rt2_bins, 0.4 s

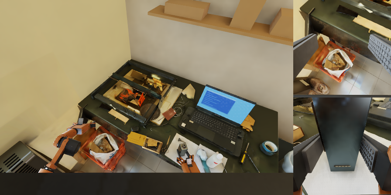R 406 -234 57, 92 15 -37, 16 -99 0, 46. L 546 393 198, 72 1 -70, 0 -100 -2, 73. Base. Camera 55 1 1013, 66 0 -75, 0 -100 0

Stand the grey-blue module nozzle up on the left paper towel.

0 128 128 128 128 128 128 0 128 128 128 128 128 128 0 128 128 128
